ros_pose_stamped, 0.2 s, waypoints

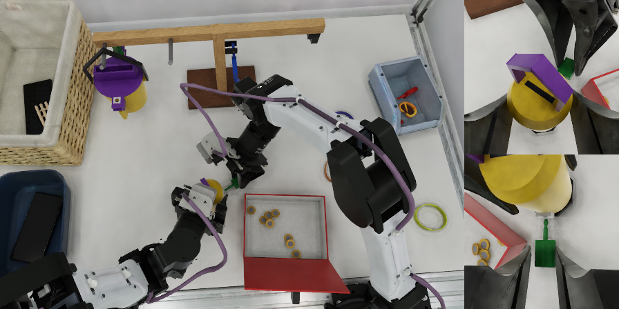R 280 -25 42, -50 54 -67, 84 47 -26, 24. L 242 38 70, 86 -43 -26, -44 -90 2, 58. Camera 68 -4 811, 33 -1 -94, -7 -100 -1
right_pose: {position: {x: 0.2797, y: -0.0251, z: 0.0423}, orientation: {x: -0.506, y: -0.762, z: -0.093, w: 0.393}}
right_gripper: {position: 0.0241}
left_pose: {position: {x: 0.2419, y: 0.0378, z: 0.0703}, orientation: {x: 0.776, y: -0.175, z: 0.589, w: 0.144}}
left_gripper: {position: 0.0579}

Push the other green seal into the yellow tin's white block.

right_pose: {position: {x: 0.2777, y: -0.0198, z: 0.0423}, orientation: {x: -0.503, y: -0.763, z: -0.095, w: 0.395}}
right_gripper: {position: 0.0000}
left_pose: {position: {x: 0.2400, y: 0.0417, z: 0.0619}, orientation: {x: 0.784, y: -0.184, z: 0.579, w: 0.131}}
left_gripper: {position: 0.0163}
